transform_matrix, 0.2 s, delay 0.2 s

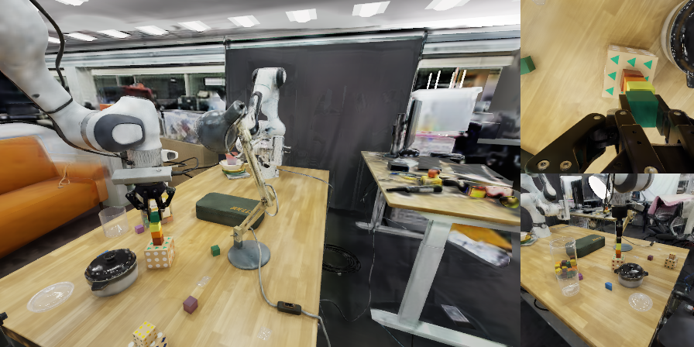R 543 78 171, -1 -1 -100, -70 71 0, 26. Camera 200 -494 515, 82 47 -32, 50 -86 2
matrix: -0.714 -0.700 -0.007 0.543 -0.700 0.714 -0.007 0.078 0.010 0.000 -1.000 0.171; gripper: 0.026

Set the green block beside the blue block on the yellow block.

matrix: -0.735 -0.678 -0.008 0.541 -0.678 0.735 0.005 0.082 0.003 0.009 -1.000 0.168; gripper: 0.000
